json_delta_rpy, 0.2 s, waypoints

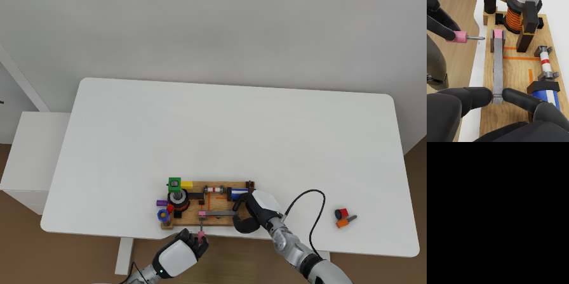R 324 -98 73, 5 69 -72, 100 0 7, 12, tips -11 98 187, -10 125 190, -17 98 120, -37 101 116, -58 103 121. L 249 8 57, 70 -53 -48, -1 -68 73, 18, tips -6 87 196, -5 120 199, 5 92 124, 26 97 121, 46 101 126. Camera -3 -30 1193, 45 0 -89, 0 -100 0

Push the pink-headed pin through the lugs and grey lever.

{"right": {"position": {"x": -0.1, "y": 0.1, "z": -6.3}, "rotation": {"roll": -0.1, "pitch": -0.2, "yaw": 0.1}, "grip": 0.00, "thumb": {"thumb_x": 0.1, "thumb_y": -0.2, "thumb_z": 0.1}, "index": {"index_x": 0.1, "index_y": -0.3, "index_z": -0.2}}, "left": {"position": {"x": 4.9, "y": -0.5, "z": 2.3}, "rotation": {"roll": -0.2, "pitch": -0.2, "yaw": 0.6}, "grip": 0.00, "thumb": {"thumb_x": 0.0, "thumb_y": -0.3, "thumb_z": 0.2}}}
